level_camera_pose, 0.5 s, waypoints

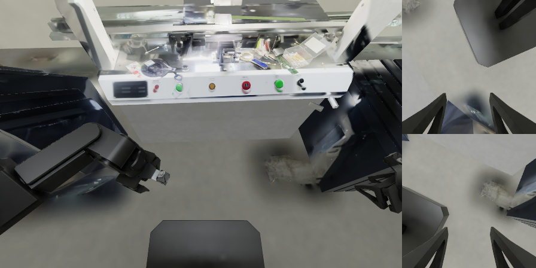R 490 531 137, -21 86 46, 90 -2 44, 55. L -149 532 150, 23 97 -11, -41 -1 -91, 55. Base. Camera 642, 0 87 50, 100 0 0
R623633284479586546590498544055 L463633287523597489459499409055 B500500500

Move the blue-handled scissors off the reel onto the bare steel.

R622633284479586546590498544055 L463633287523597489459499409056 B526500500
